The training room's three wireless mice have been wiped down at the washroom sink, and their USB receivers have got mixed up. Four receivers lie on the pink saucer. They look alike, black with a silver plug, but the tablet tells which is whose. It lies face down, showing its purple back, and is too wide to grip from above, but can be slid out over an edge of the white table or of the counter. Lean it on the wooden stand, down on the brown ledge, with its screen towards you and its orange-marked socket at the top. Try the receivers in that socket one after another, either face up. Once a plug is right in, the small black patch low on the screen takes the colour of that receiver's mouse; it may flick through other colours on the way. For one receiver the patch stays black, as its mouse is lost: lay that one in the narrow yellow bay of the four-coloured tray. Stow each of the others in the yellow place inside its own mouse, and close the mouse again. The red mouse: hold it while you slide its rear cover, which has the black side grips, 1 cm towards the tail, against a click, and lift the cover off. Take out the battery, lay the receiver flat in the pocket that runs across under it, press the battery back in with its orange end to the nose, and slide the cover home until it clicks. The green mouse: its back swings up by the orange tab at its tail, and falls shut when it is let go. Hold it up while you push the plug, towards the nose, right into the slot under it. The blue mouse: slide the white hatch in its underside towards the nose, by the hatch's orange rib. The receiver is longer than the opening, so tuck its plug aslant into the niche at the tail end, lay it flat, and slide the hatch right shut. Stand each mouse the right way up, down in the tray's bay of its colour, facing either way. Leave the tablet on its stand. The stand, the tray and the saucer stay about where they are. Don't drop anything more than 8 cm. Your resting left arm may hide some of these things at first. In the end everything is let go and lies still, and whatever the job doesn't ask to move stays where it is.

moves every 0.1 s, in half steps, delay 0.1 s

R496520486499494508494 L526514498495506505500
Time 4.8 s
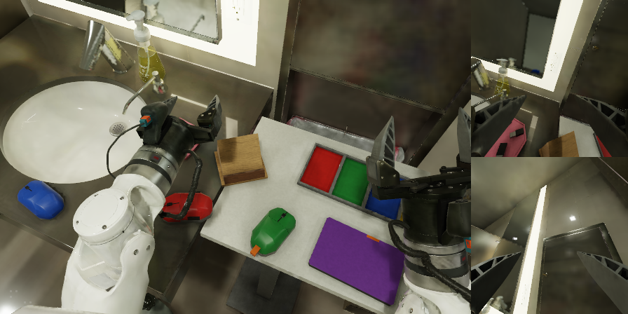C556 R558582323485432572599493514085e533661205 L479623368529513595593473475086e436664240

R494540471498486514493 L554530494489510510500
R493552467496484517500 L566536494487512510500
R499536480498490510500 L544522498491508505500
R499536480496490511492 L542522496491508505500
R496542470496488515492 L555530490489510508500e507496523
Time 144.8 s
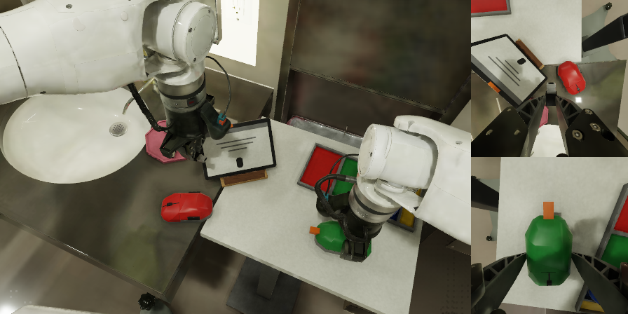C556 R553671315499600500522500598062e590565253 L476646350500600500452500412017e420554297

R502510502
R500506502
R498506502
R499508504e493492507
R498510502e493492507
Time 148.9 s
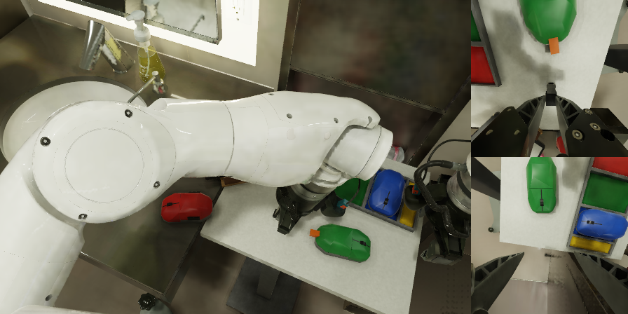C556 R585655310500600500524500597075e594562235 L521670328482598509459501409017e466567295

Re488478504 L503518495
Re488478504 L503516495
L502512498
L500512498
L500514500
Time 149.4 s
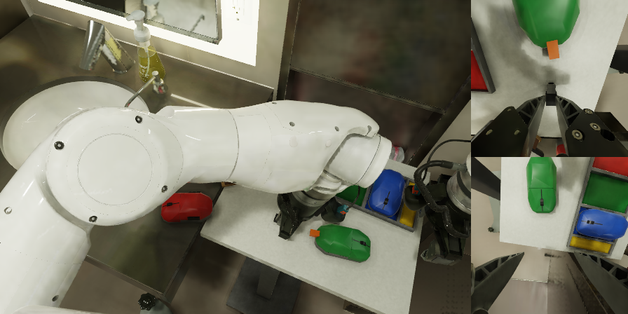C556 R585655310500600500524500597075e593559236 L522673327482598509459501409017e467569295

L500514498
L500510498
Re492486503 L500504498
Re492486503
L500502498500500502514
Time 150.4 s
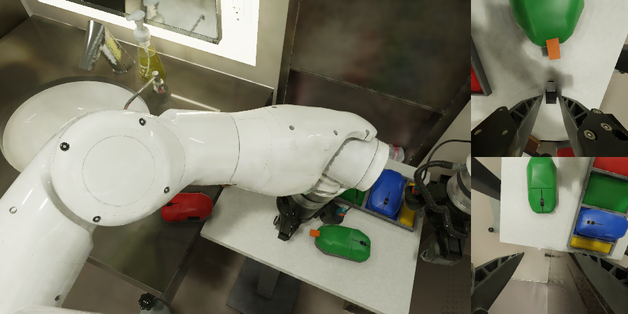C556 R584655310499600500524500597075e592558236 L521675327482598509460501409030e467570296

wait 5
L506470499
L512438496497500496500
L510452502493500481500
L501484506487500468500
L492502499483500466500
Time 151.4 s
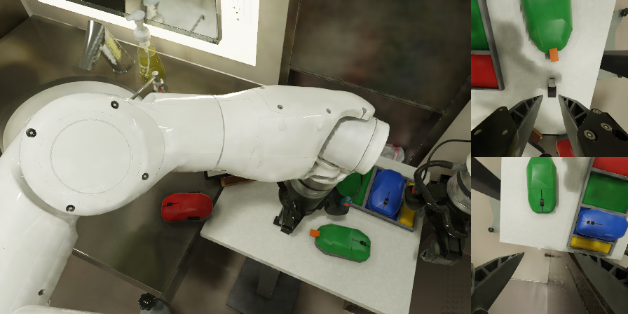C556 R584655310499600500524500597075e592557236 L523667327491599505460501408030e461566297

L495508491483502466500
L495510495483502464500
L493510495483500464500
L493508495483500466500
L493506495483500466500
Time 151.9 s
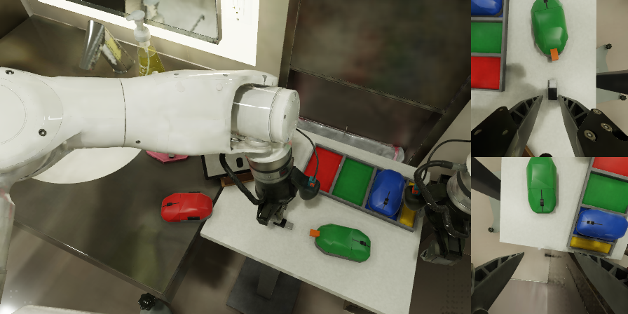C556 R584655310499600500524500597075e592557236 L521669328523597491460501409030e435571306

L493506497483500464500
L494508499483500464500
L494508499485500466500
L494506501485500466500
L494506501483500464500
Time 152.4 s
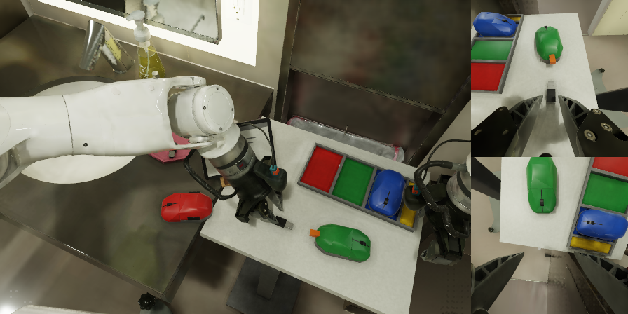C556 R584655310499600500524500597075e592557236 L520670327553582477459501409030e416583307

L490508503483498466500
L489508508483498466500
L493506505485500464500
L493506507491498481500
L495504507
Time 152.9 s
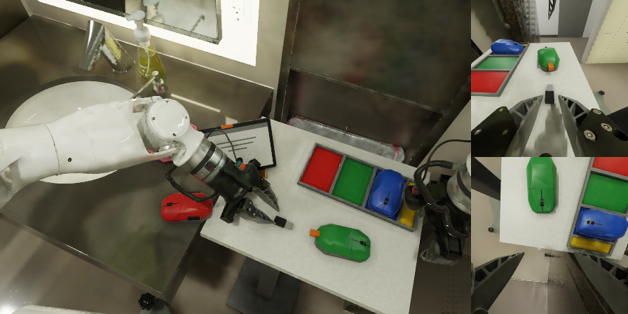C556 R584655310499600500524500597075e592557236 L519672328574558467459500409030e408596305

L501496504e498508498
Le496508499
hold
hold
hold
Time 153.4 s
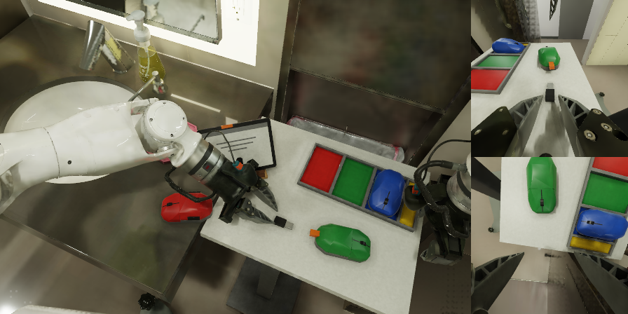C556 R584655310499600500524500597075e592557236 L518672328575558467459500409030e407598305

hold
hold
L506508497
L509516495
L513516494
L512514496
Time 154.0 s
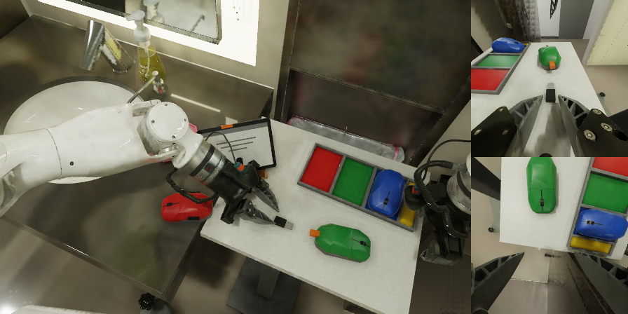C556 R584655310499600500524500597075e592557236 L519673328575557467460500409030e408598305

L510514497
L506512497
L507510495
L511510494
L507508495
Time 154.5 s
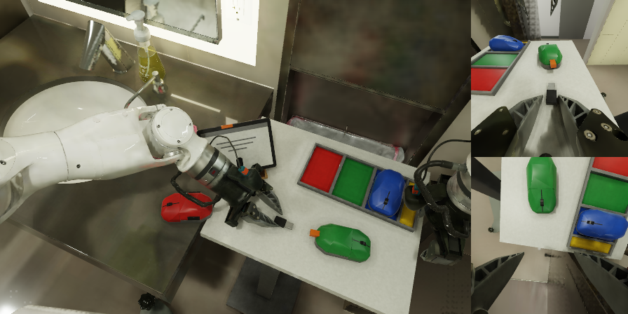C556 R584655310499600500524500597075e592557236 L522676327575557467460500409030e410600306

L502506498
L500504500500502500471
L500502498500502500471
L502502498500500500484
L502502498500500500484
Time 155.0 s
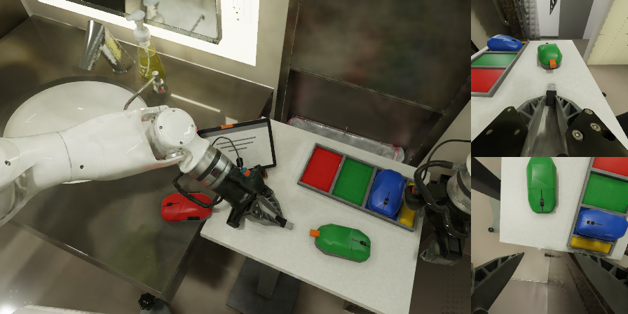C556 R584655310499600500524500597075e592557236 L522676327575557467459500409017e410600306

L500502498500500500484
hold
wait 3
R471506506500500498483 L498486498
R443512510500500498483 L498470498
R428516509500498498491 L498456502
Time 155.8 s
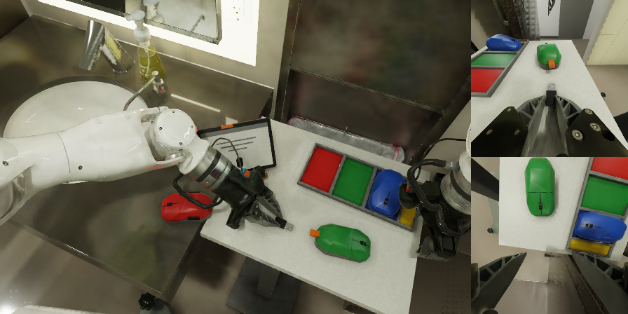C556 R581656312500600500525500597064e591557238 L522676326575558467459500409017e409600305

R452512505 L503464504
R452512505498500498483 L494476501500492498490
R441514509498500498483 L484480498500484500490
R428516509498498498491 L479478497500482500490
R452514505 L489480494500490498490
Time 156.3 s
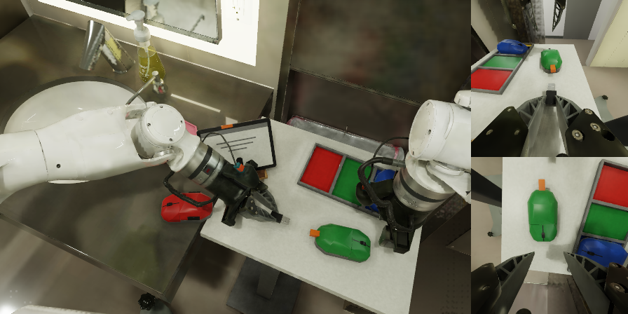C556 R566658315502600500525500597043e588555246 L519670327577558473467500406017e403596303

R452514505498500498488 L487484494500488498490
R441514509500500498488 L483482496502484498490
R432516508500498498493e482506543 L481480495500484498490
R454512503 L489482494500490498490
R460510504 L497488496
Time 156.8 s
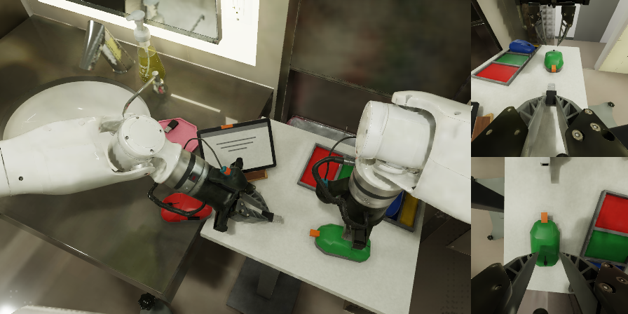C556 R552661317503600500525499597031e583554254 L514667326580557483479500402017e393594298

R462510506498500498500 L502492500
R466510505 L503494504
R474508504 L501494504
R478506503e478488517 L501494504
R482504503e476484514 L501496504
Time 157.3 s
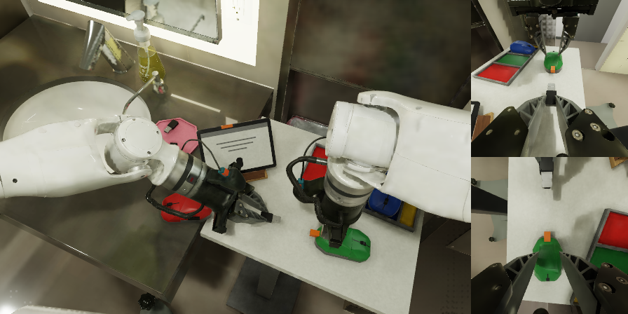C556 R543664318504600499524500597031e579555260 L514666325580557483479500402017e392594297

R490502503
R490502503
R488502502500500498500
R488504502e479488511
R488504502e479486509
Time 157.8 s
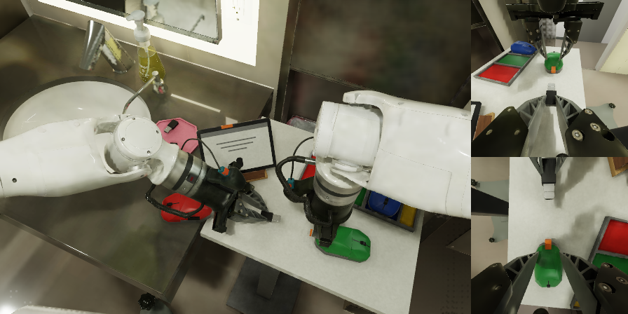C556 R539664319504600499524500597031e576553263 L514666325580557483480500402017e392594297

hold
hold
hold
hold
R502524500502500498500
R502548500
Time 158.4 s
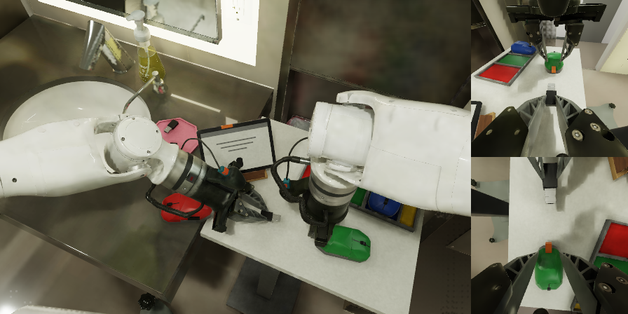C556 R539665319505600500524499597031e573551264 L514666326580557483480500402017e392594297

R501548492
R501534494
R499516496500502500479e491498505
R499506496500500500479e490492501
R502500498500498500489
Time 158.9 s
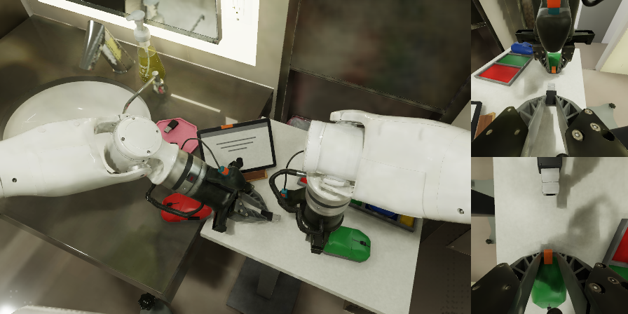C556 R539673319506600500525499597017e573555267 L514666326580557483480500402017e392594297

hold
hold
hold
R500490500504500514500
R498482500508500527500
R498478500509502533500
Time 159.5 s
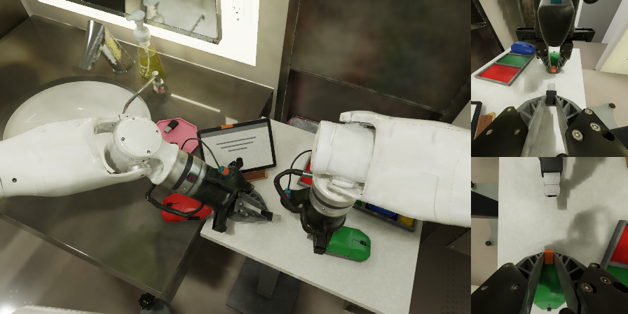C556 R539672319499600502524499597012e576555263 L514666326580557483480500402017e392594297

R500476498507500535500
R502476498507500535500
R504476499509500533500
R506478499509500533500
R506478501509502533500
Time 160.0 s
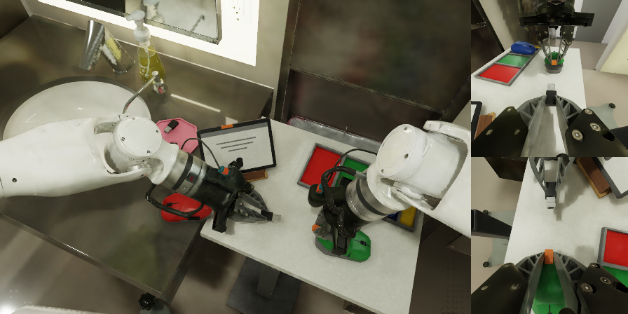C556 R538666319468594509524499597012e591561248 L514666326580557483480500402017e392594297

R508478501509502533500
R510478499509500533500
R512480498507500533500
R514480500507500535500e522558460
R516482500509502535500e519556465
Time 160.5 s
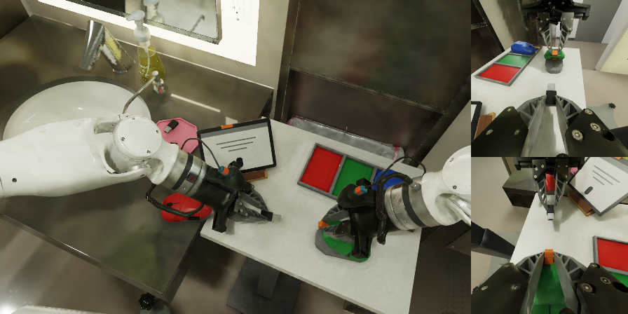C556 R540660318440579515523499597012e599573235 L514666326580557483480500402017e392594297

R518484499509502533500
R518486497507502533500
R520488497507502533500
R522490497507502533500
R524490496507500533500
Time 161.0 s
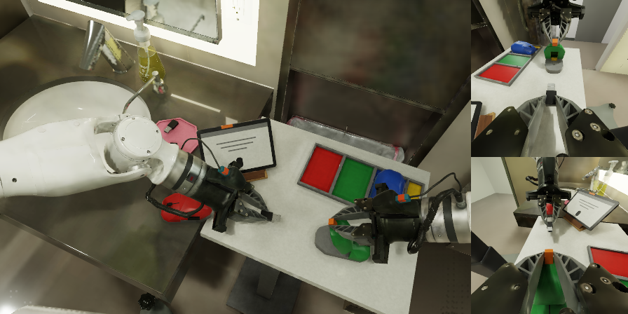C556 R543655317419554521524499597012e601582230 L514666326580557483480500402017e392594297

R516498498505500518500
R508506501e502510500
R502504500
R502504498
R502504498
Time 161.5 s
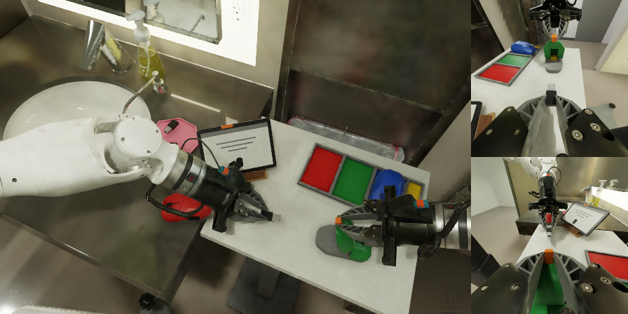C556 R546653317413544523524498597012e602584232 L514666326580557483480500402017e392594297

R502504498
R502504498
hold
hold
hold
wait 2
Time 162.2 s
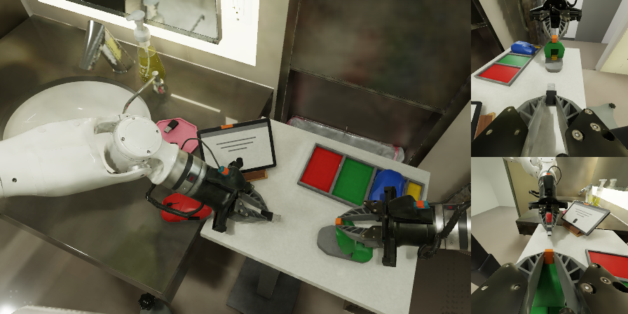C556 R546654317413544522524498597012e602585232 L514666326580557483480500402017e392594297

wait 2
L529506492
L558510483
L556512480500504500490
L552514482
L555514488
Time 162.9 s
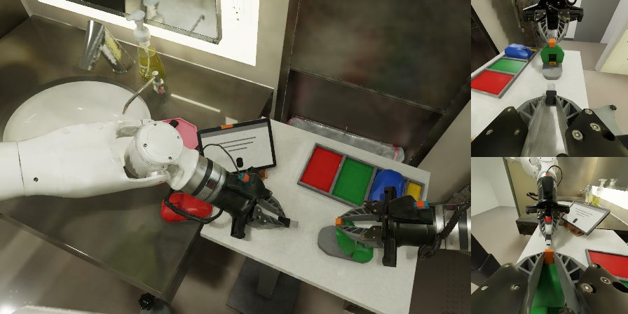C556 R546654317413544522524498597012e602585232 L524667323580557483478501402017e398595301

L552512484
L541512490
L533512493
L525510494498500502490e521520505
L516508498e512518502
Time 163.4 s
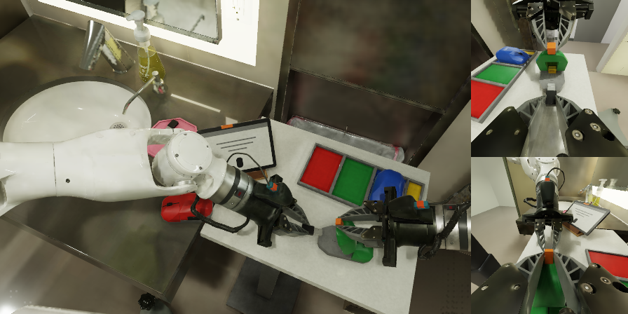C556 R546654317413544522524498597012e602585232 L535670319580557482478501402017e406598305

L514506496
L514506496
L514506496
L514506498
L512508498
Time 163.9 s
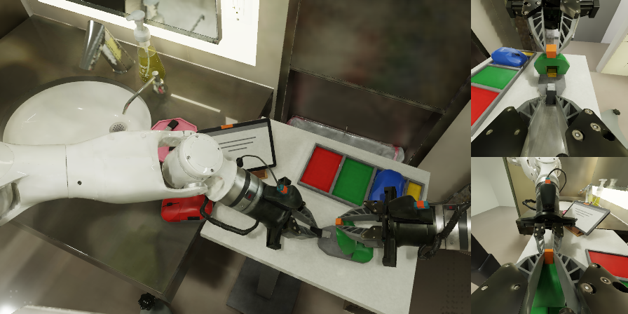C556 R546654317413544522524498597012e602585232 L539670318580557482478500403017e409600305

L512508498
L508506499
hold
hold
hold
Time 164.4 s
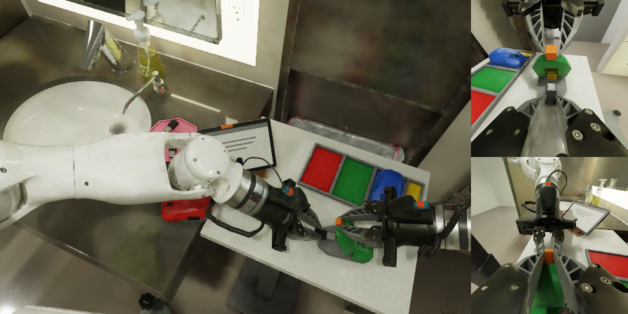C556 R546654317413544522524498597012e602585232 L542671318580558482478500403017e412601306

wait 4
L510502497499502496490
L521504495499502494490
L525508492499504494490
L523506495501502494490
L514504498
L510502497
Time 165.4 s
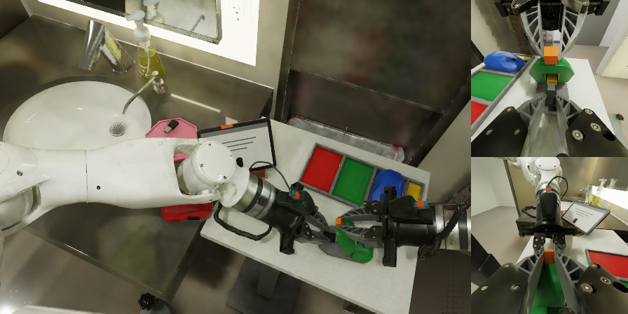C556 R546654317413544522524498597012e602585232 L547672317582554481476501403017e415604306

L510502497
L507502495
L503504495
L504504497
L506504499
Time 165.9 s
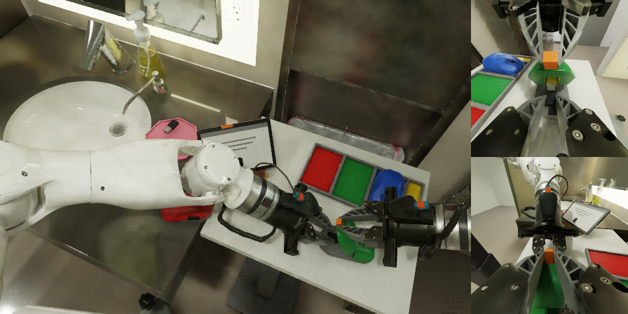C556 R546654317413545522524498597012e602585232 L548672316582553481477501403017e416604307

L510504497
R498496500 L509504495
R498496500 L505504495
R498496500 L502504498
R498496500 L500504498
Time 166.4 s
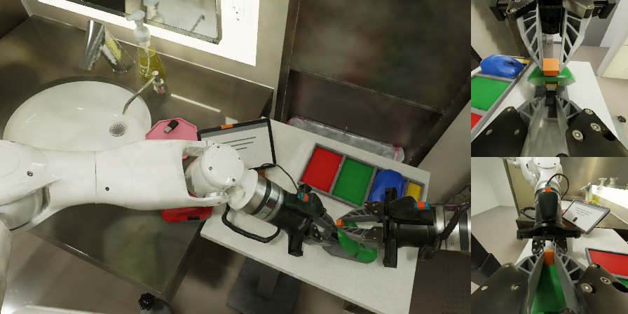C556 R546654317413545522525499597012e602585231 L550672316582553481476501403017e418604307

L498504498
L498504498
L498504498
L498504500
L498504500
L498504498
L498504498
hold
L498504500
hold
L504504497
L508504497
L512502496
L510502497
L512504496
L512504496
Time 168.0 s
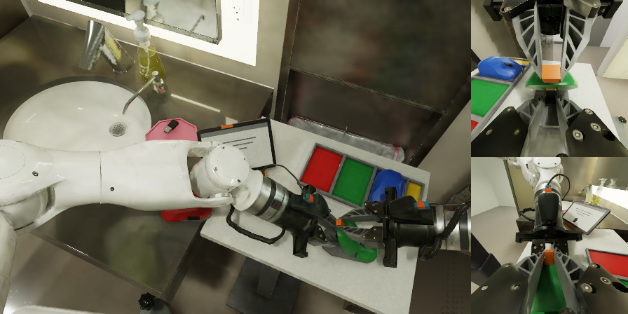C556 R546654317413545522524499597012e602585231 L553672315582553481476501403017e419605307

L508502497
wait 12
L506502497
L510502497
L510502497
L504502497
